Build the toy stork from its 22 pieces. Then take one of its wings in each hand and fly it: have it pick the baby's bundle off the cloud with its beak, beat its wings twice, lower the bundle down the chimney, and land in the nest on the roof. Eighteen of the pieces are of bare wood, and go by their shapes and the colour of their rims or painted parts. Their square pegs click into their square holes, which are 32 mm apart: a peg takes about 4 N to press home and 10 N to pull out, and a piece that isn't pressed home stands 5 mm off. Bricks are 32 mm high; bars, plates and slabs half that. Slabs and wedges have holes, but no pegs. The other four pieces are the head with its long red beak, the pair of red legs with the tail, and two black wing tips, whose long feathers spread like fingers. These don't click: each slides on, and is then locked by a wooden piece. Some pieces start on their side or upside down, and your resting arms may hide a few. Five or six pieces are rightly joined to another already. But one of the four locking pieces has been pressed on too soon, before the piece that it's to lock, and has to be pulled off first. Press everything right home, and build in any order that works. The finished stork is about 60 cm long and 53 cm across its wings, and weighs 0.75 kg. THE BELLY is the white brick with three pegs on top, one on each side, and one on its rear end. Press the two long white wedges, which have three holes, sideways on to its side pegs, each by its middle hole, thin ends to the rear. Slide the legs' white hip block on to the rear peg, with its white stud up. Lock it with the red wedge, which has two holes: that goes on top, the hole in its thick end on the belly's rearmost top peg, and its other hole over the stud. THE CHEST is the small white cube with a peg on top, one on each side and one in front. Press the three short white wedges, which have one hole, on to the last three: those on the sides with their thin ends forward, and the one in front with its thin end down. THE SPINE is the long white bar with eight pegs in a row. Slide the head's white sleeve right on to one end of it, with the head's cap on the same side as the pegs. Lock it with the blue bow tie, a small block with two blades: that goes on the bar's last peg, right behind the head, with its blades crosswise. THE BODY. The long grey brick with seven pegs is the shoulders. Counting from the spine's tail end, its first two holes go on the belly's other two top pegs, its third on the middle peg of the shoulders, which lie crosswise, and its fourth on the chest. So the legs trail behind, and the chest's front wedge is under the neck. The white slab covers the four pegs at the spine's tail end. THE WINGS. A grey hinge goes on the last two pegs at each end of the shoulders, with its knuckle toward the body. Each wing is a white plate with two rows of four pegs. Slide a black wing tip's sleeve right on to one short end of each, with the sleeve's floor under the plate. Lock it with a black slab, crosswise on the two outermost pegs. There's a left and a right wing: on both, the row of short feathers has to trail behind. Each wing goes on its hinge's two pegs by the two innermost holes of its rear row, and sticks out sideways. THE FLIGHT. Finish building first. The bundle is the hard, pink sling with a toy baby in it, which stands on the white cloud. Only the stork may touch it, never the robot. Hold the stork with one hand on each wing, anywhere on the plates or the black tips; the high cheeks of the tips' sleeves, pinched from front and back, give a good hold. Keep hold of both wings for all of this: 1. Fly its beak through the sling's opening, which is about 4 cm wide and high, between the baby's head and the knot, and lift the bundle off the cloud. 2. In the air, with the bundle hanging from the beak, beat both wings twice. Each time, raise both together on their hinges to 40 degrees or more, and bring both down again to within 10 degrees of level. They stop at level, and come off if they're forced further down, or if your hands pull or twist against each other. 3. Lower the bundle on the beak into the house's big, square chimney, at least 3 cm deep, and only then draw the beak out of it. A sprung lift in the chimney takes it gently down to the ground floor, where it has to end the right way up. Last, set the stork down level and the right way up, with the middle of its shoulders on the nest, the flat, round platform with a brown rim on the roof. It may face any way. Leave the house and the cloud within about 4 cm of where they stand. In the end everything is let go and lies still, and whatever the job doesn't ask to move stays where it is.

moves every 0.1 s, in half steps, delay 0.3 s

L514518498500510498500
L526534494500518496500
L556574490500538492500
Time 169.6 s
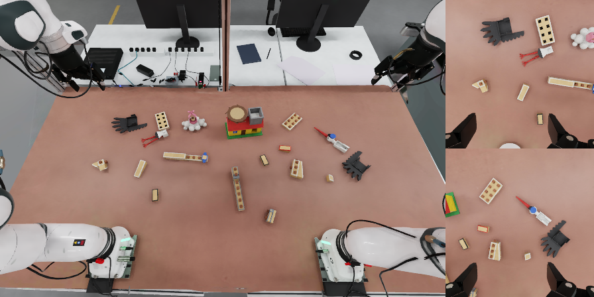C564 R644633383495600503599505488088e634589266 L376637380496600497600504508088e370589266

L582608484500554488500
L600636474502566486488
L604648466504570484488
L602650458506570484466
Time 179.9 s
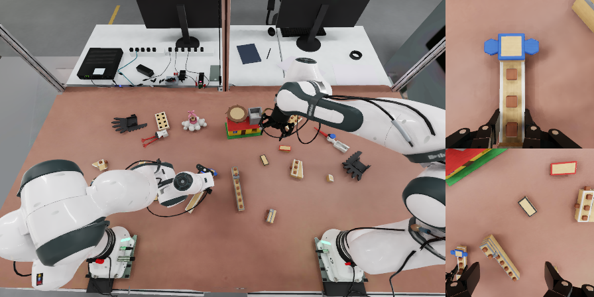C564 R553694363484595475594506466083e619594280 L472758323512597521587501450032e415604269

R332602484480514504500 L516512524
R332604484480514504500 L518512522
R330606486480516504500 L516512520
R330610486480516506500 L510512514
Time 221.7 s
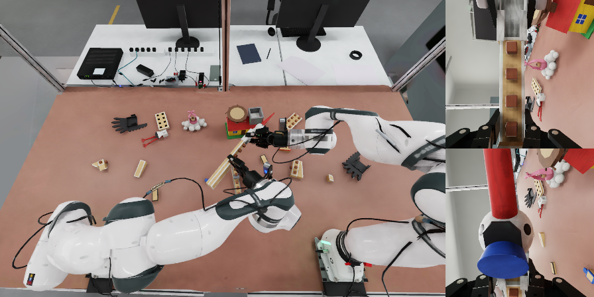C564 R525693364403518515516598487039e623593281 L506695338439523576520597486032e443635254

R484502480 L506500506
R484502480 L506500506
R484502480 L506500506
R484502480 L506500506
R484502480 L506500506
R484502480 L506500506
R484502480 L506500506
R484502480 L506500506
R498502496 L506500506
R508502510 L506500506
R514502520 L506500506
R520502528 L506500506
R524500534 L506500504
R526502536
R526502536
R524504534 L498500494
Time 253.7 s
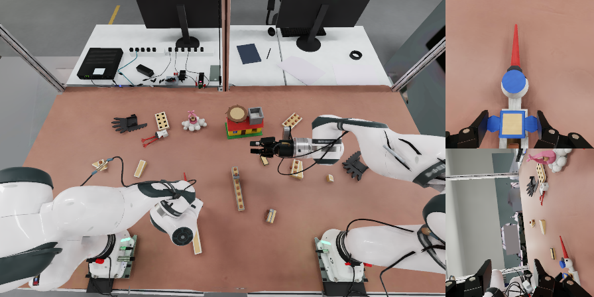C564 R528691350402516511515598489057e623590270 L454751302487586549597500526063e402595261

L500504502
L500506502
L500506500
L500504500
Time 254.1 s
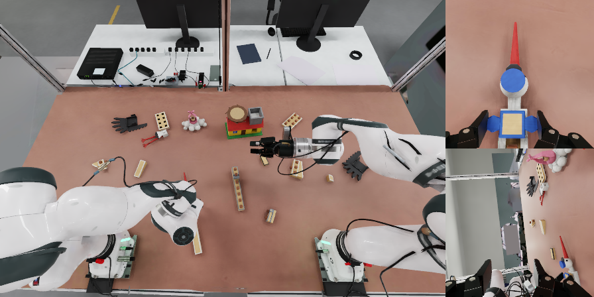C564 R528691350402516511515598489057e623590270 L454752302486586549597501526063e403596261

hold
hold
hold
L496514498
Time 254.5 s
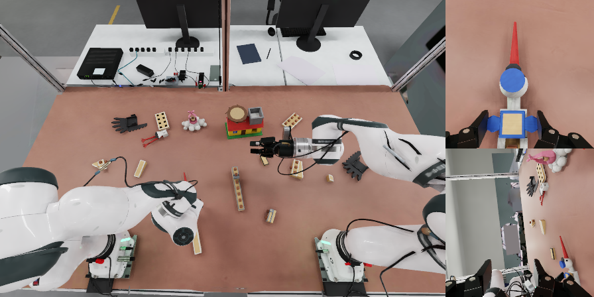C564 R528691350402516511515598489057e623590270 L454753302487586550597500525063e404596261

L492526494500498502490
L492526494
L488530492498498504490
L486532490496498506490
L486534490496498506490
L486534490496498506490
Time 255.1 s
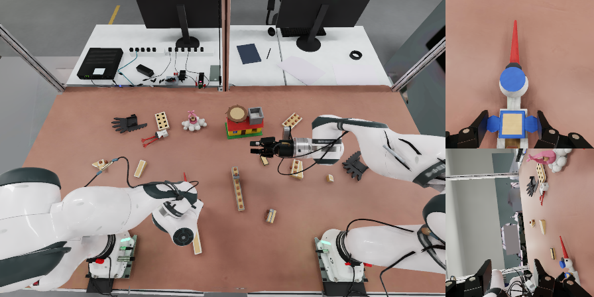C564 R528691350402516511515598489057e623590270 L454754302487586550597500526063e405596261

L486534490496498506490
L486534490496498506490
L486534490496498506490
L492520494498500504490
L498506498500500502490
L498506498
L498506498
L498506498
L498506498
L498506498
L498506498
L498506498
L498506498
L498506498
L498506498
L498506498
L498506498
L498506498
L498506498500500502520
L498506498500500502520
L498506498500500502520
L500506500500500502515
hold
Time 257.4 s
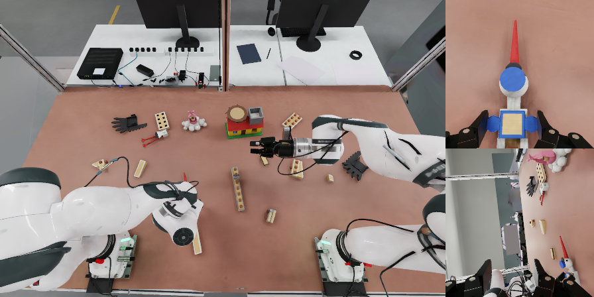C564 R528691350402516511515598489057e623590270 L454754302487586550597500526066e405596261

L504496500
L502492498
L500492498
L498492498
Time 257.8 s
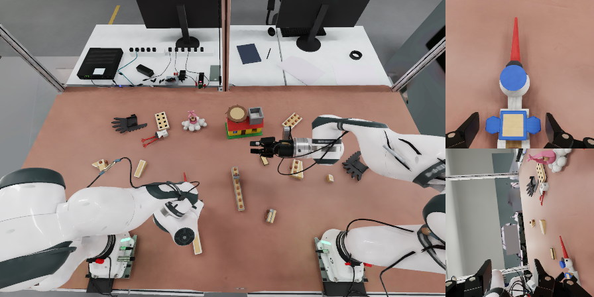C564 R528691350402516511515598489057e623590270 L454756302486586550597501526083e407597261

L496492500
L496492500
L496492500
L500478492
L502464486500500498500
L504442472
L504424460
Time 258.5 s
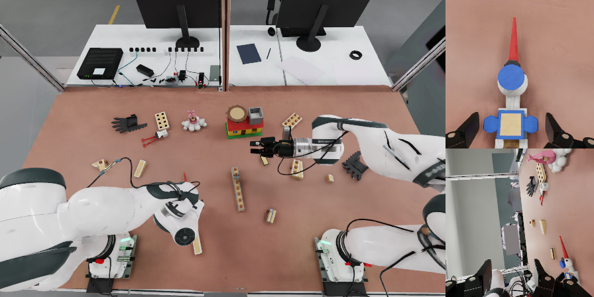C564 R528691350402516511515598489057e623590270 L454756302486586550597501526083e407597262

L532422454496508504500
L562426452492514504500
L608446458486524506496
L648468466484530508500
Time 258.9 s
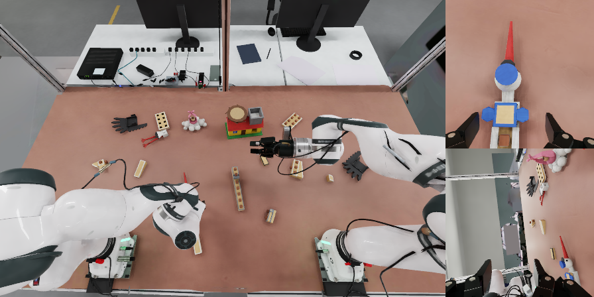C564 R528691350402516511515598489057e623590270 L458750300487586550596498527083e402595260

L674490472484534510482
L688510476484534510485
L696528476484534510484
L698540476484536512500
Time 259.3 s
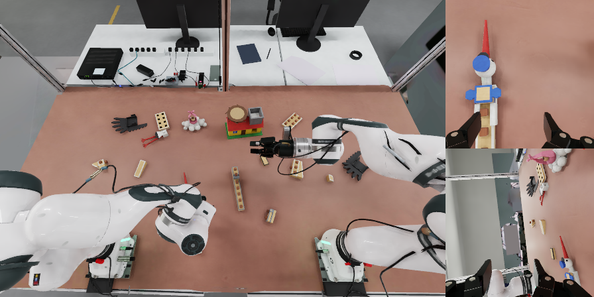C564 R528691350402516511515598489057e623590270 L474738293494589545599499516079e398593258

L700546478484536510500
L702548476484536510500
L702550476484536508500
L702550476484536508500
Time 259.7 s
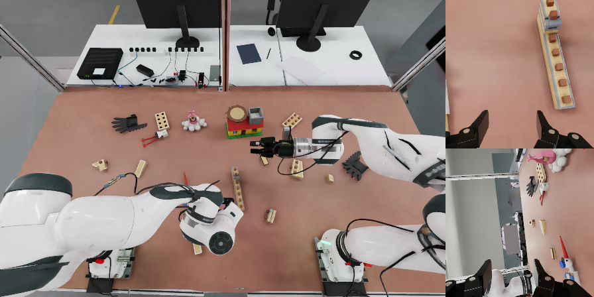C564 R528691350402516511515598489057e623590270 L501736288500592539600500499063e410599259

L700554474484536506500
L698560474484536504500
L666560478486530504500
L634560480490524504500
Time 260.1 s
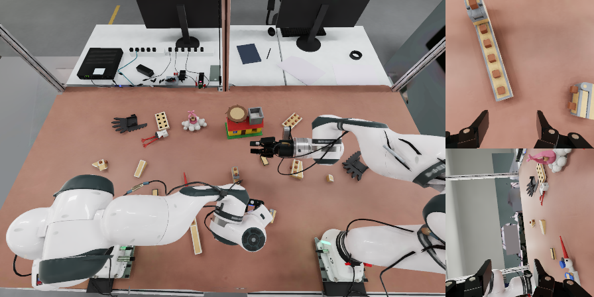C564 R528691350402516511515598489057e623590270 L530738285506594532598500481063e425611262

L584552486492516506500
L548542488494510506500
L522532490496508506500
L508524490496506506500
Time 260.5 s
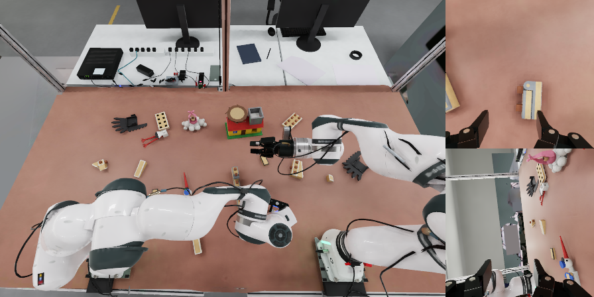C564 R528691350402516511515598489057e623590270 L552742283510596527595499468063e437626265

L502522490496506506500
L500524488496506506500
L502524490498504504500
L502520494
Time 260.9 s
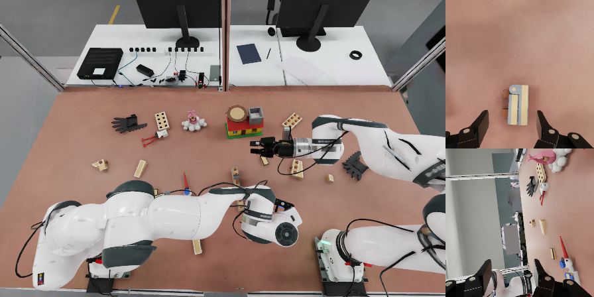C564 R528691350402516511515598489057e623590270 L557744283511596526594499466063e440632265

L502512496
L502504498
L502496498
L500494500
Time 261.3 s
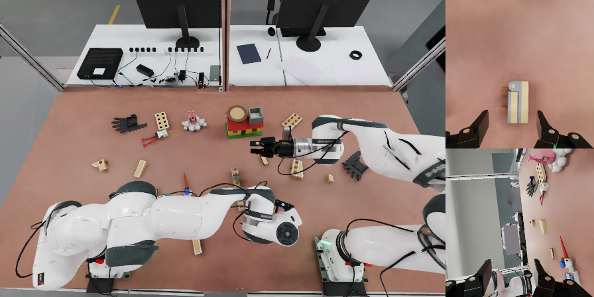C564 R528691350402516511515598489057e623590270 L556747281509597524593500464063e441633265

L498494502
L496496504
L496498504
L496498504
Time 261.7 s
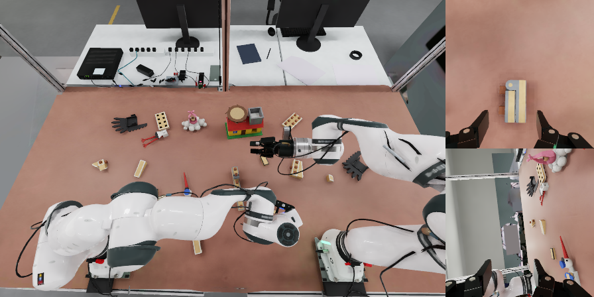C564 R528691350402516511515598489057e623590270 L557747281509597524593500464063e442634265

L496498504
L496498502
L496498500
L496496498
L496496498
L496496500
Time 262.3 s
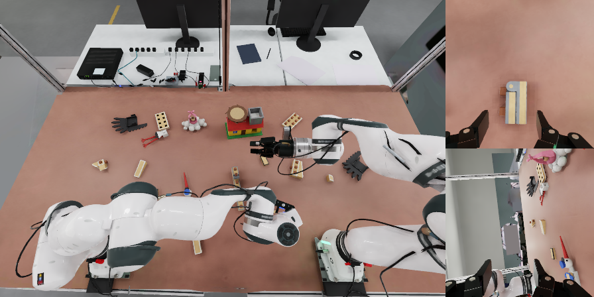C564 R528691350402516511515598489057e623590270 L557747281509597524593500464063e442634265

L496498500
L496500500
L496500500
L496502500
L496520502
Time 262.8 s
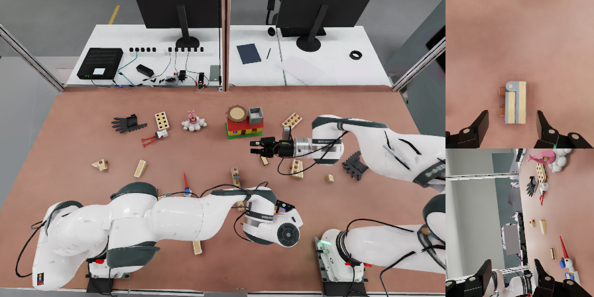C564 R528691350402516511515598489057e623590270 L557747281509597524593500464063e442634265

L498540506
L502556510
L510568514
L518566512
L524560510
L526542506
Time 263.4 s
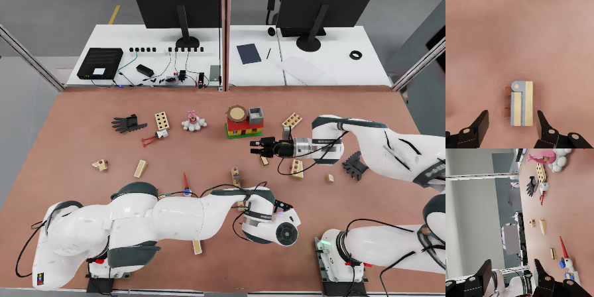C564 R528691350402516511515598489057e623590270 L555750282507597525593502464063e442635265

L526530506
L530518504498502494500
L530510504498502494500
L530510504498502494500
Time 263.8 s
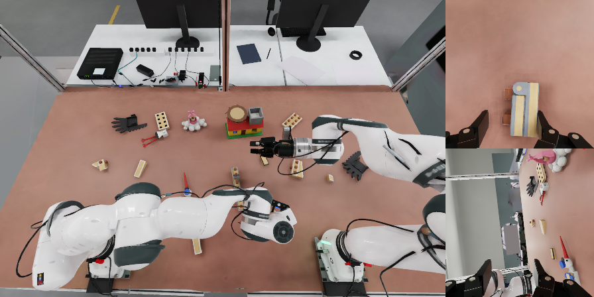C564 R528691350402516511515598489057e623590270 L554757283506597524593503464063e443638266

L528510504498502494500
L524512502
L518512502
L512508500
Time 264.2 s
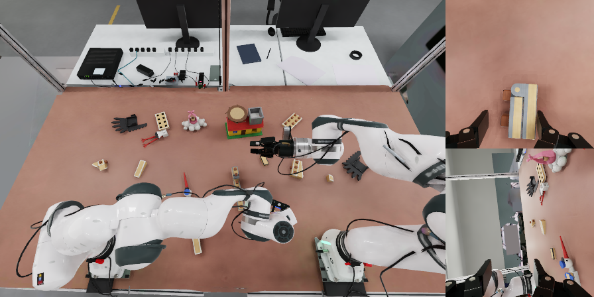C564 R528691350402516511515598489057e623590270 L554757284507597524593502464063e443638266

L506502500
hold
L498494498
L496494498
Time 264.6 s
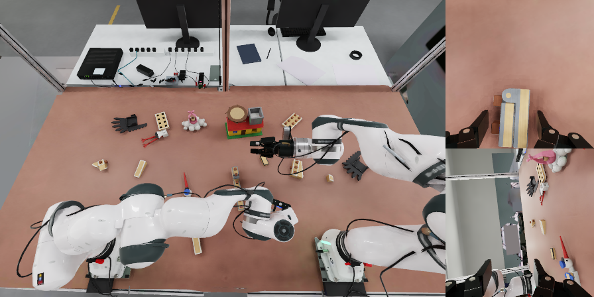C564 R528691350402516511515598489057e623590270 L557759284509597524593500464063e444641266

L494496500
L494496500
L494496502
L494496502
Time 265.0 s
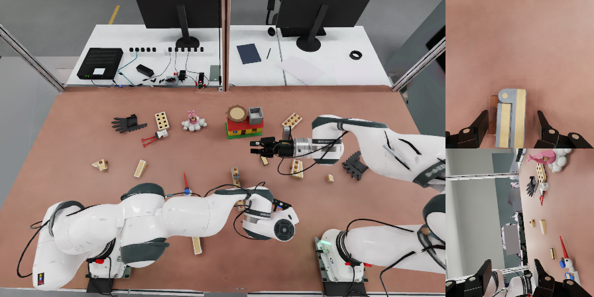C564 R528691350402516511515598489057e623590270 L558759284510597523593499464063e445642267

L494496502
L494496502
L494496502502500502460
L494498500502500502460
L492498500502498502460
L494500500500498502460
L494500500500498500460
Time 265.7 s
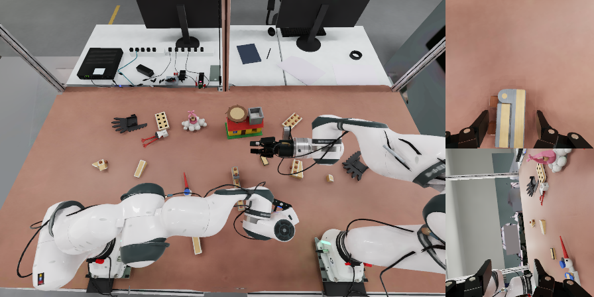C564 R528691350402516511515598489057e623590270 L558759284510597523593499463062e445642267

L496500498500498500460
L496500498500498500460
hold
hold
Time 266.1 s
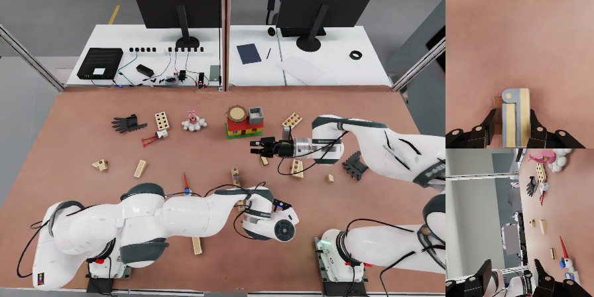C564 R528691350402516511515598489057e623590270 L558759284509597523593500463043e445642267

hold
hold
R502492506498494490504 L504488500
R504482514496490480500 L508478498498500498490
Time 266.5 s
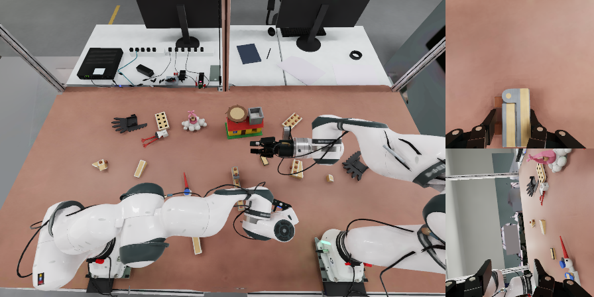C564 R528691350402516511515598489057e623590270 L557759284509597523593500463043e444641267

R512468532494476458520 L504448504502504500490
R520454550494468438516 L498422510504508502490
R524446566494462426521 L478400540516530510490
R524446576494462420508 L462386568528550518490
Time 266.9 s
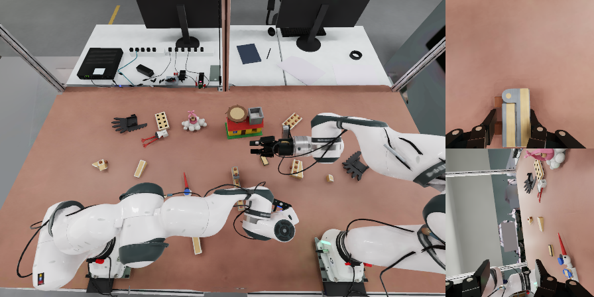C564 R528691350402521506520597488062e623590270 L558757284510597524593500464043e444640267

R512472566496466430505 L444384600540570528490
R496500558494470442500 L432388620548580536490
R478528534494478466500 L424394632552584544490
R466544520492486482500 L420398634552586550490
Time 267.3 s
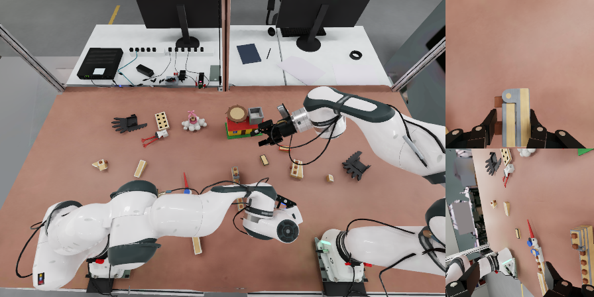C564 R532683356418555484557582492083e623590269 L557743290509594532587508451043e440633266

R472542512492490494500 L420402634552584558490
R484530510496494496500 L422402634554582564490
R492514512 L424404634554578572490
R494504510 L426406634554574576490
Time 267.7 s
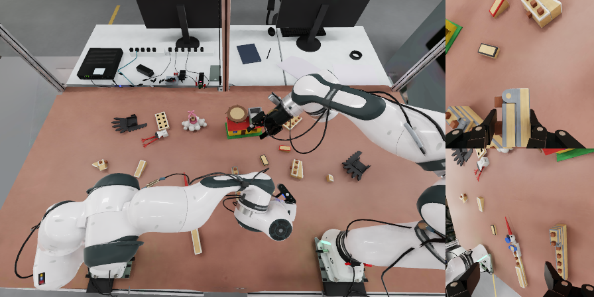C564 R530684360433570476573569497083e623591275 L547726310508584553556540428043e433621267

R494502508 L426408634552570582490
R496504506 L428410636552566588490
R496504504 L428414634552558592490
R496506504 L430418634552554594490
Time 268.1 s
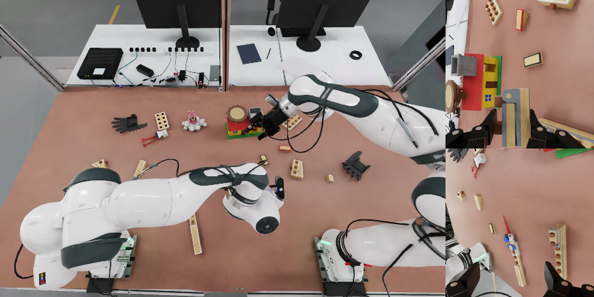C564 R530686361433570474573568497083e622593279 L535711332506568573507573432043e426613268

R496506504 L446436608542542580490
R498504504 L458452582532530566490
R498504504 L478472546520518544490
L494482520512510526490
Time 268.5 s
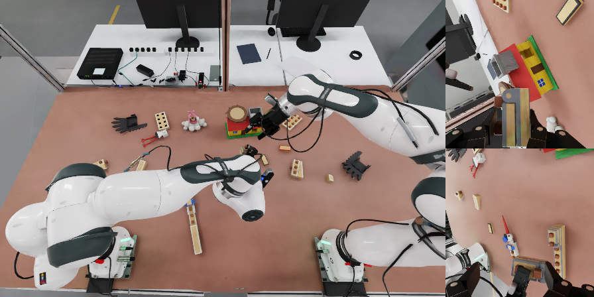C564 R529686361434571474574568498083e622593279 L526699351504549587461581456043e421609269

L504488506506506514490
L508490502504506510490
L510490502502504508490
L508492500502504508490
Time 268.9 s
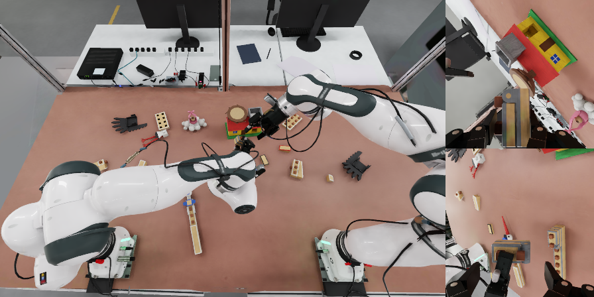C564 R529687362434571474574568498083e622593280 L519695361503539592437573472043e420607270

L508492500502502506490
L508494500
L508496502
L506496504
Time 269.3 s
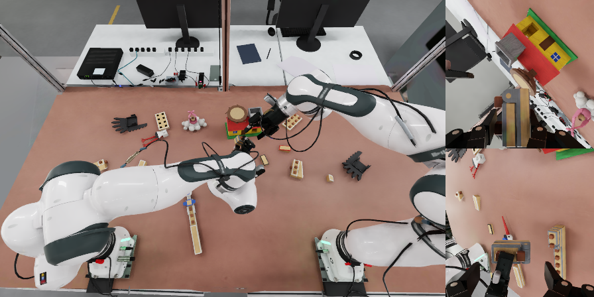C564 R529687362434571474574568498083e622593280 L519694361503538592435571473043e420607270

L506498504
L504500506
L504502504
L504504502
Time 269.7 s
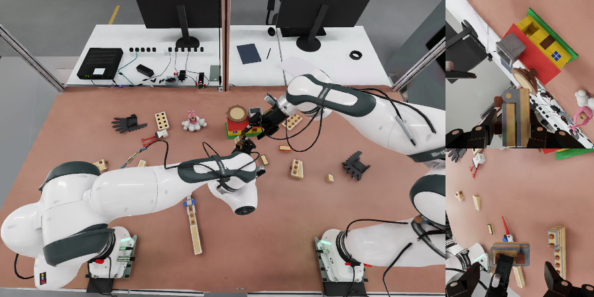C564 R529687362434571474574568498083e622593280 L520693361503537593434570474043e420607269

L504506500
L504506500
L504506500
L502506502
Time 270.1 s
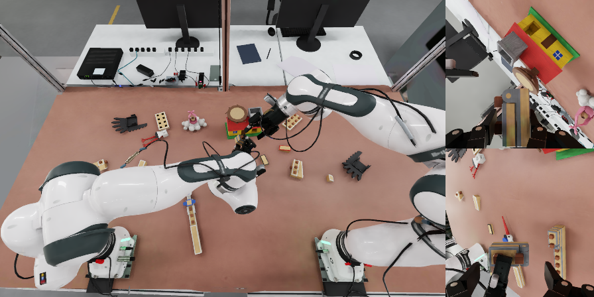C564 R529687362434571474574568498083e622593280 L520693361503537593434570474043e420607269

L502504502
hold
hold
hold
hold
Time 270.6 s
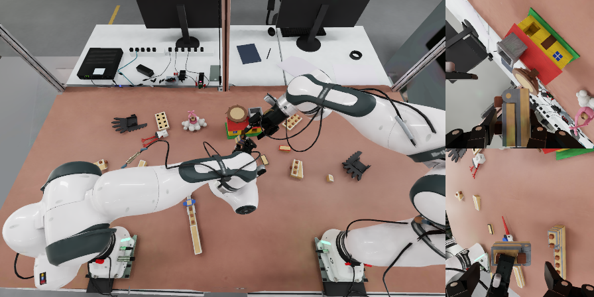C564 R529687362434571474574568498083e622593280 L520693361503537593434570474043e420608270

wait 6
R486512494
R470524492498498498500
R458538486
R450548484
R456548488
R464544494
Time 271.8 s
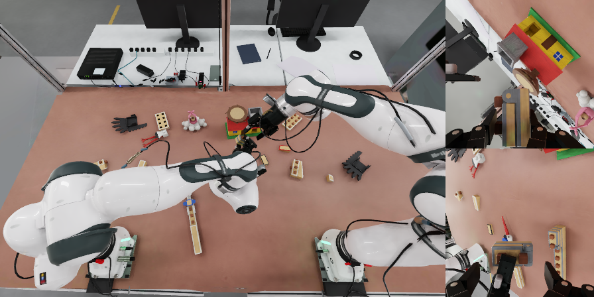C564 R527687361435571474574567498083e622593280 L521693362503537593434570474043e420608270

R476530502
R486520506
R490512508
R492506508
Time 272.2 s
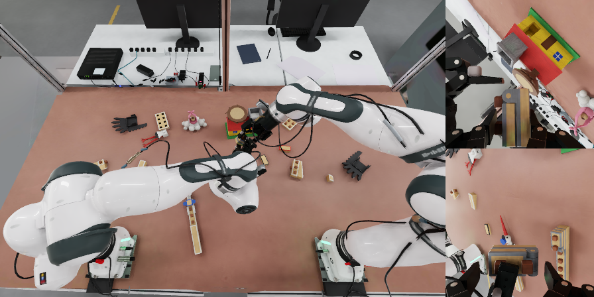C564 R522692358436572474575566499083e620594282 L521693362503537593434570474043e420608270

R492506508
R492506506
R492506506
R492504506
R492500506
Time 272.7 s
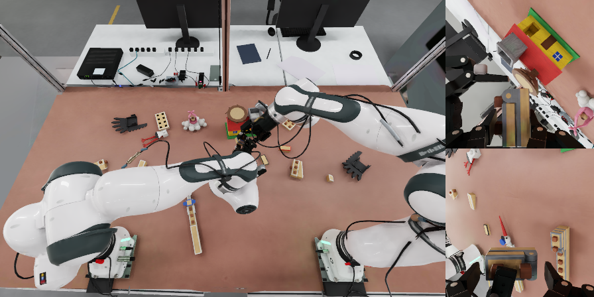C564 R521694358436572473575566499083e620595283 L521694362503537593434570474043e420608270

R492496506
R496496504
R498496502
hold
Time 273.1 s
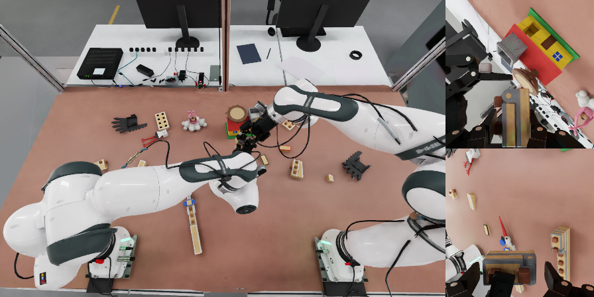C564 R520695358436571473575566498083e620595285 L521694362503537593434570474043e420608270

R502498498
R502498498
R502498498
R502498498
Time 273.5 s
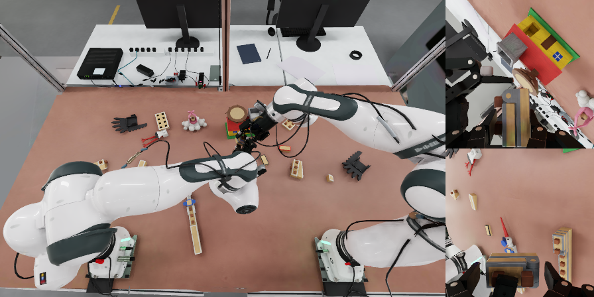C564 R520695359435571473574567498083e620596285 L521693362503537593434570474043e420608270

R502498498
R502498498
R502498496
R502498496
R502498496500500500460
R502498496500500500460
R502498496500500500460
R502498496500500500460
R502498496500500500460
R502498496500500500460
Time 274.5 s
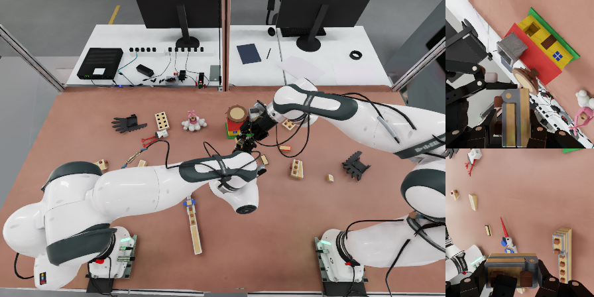C564 R520695359435571473574567498064e620596285 L520693362503537593434570474043e420608270

R502498496500500500460
R502498496
R502498496
R502498496
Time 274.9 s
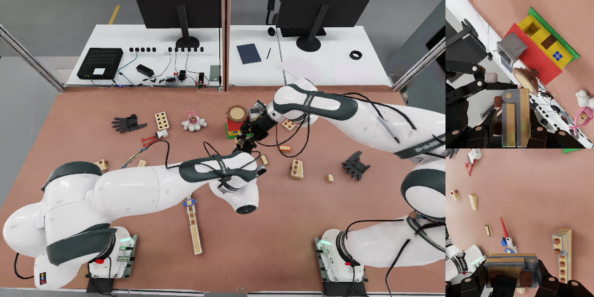C564 R520695359435571473574567498064e620595285 L520693362503537593434570474043e420608270

R502500496
L498502498500502500519
L498502500500502500519
L498502500500502500519
L498502502500500500514
hold
R498498504
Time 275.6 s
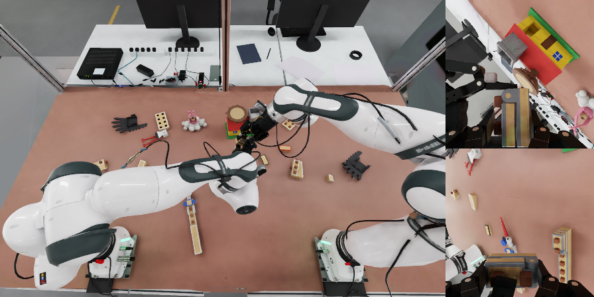C564 R520695358435571473574567498064e620595285 L520693361503537593434570474055e420608269

R498500504
R498500504
R498500504
R498500504
R498500504
R498500504 L502496490
R498500504 L504490480
R498500504 L502480454
R498500504 L498472430
R498500504 L466466426
R498500504 L434464430
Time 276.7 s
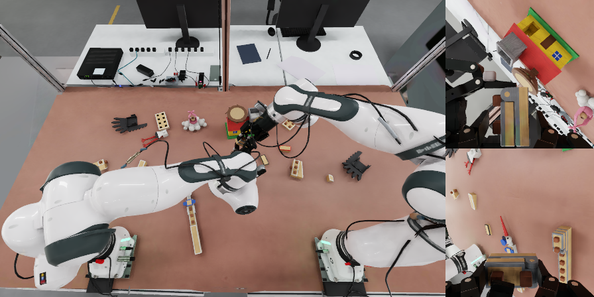C564 R520695358435571473574567498064e620595285 L520693361503537593434570474062e419607269

R498508486514488498490 L382468456
R498518466526476494490 L342472478
R498542420550448486490 L312480494
R504566374572426478490 L300482504
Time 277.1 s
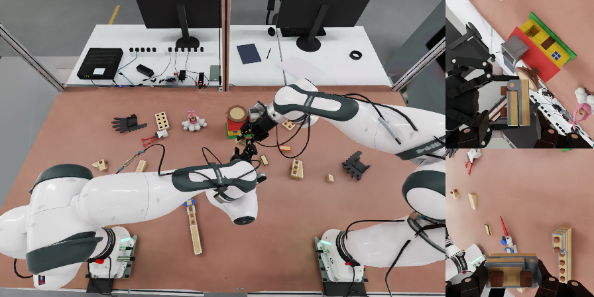C564 R520695358435571473574567498064e620595284 L518688352505537593433570476062e415603266

R510588340584406468490 L300490506
R520596324588394464490 L306496504
R528602324582386460490 L314504502500504494500
R532606334576382460490 L322508502500504494500
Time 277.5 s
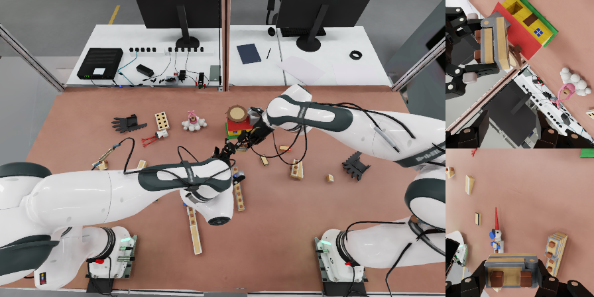C564 R517700349443578474571562532064e618594280 L494686352501537593433569473062e398594263

R532612344566378460490 L356510500500504494500
R528618352556376458490 L390506498502502494500
R520616376542390462490 L438498498502502494500
R508614398528408468490 L476494498504502494500
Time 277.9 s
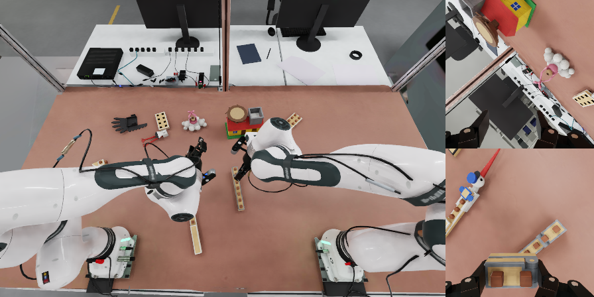C564 R517713325468593483550532581064e615591268 L469687354501538593433569473062e380589260

R496606438516442482490 L500490502504502494500
R490600468506468492490 L508490504504502494500
R490582492502486498490 L510490506504502496500
R492566502500494498490 L510490506504502496500
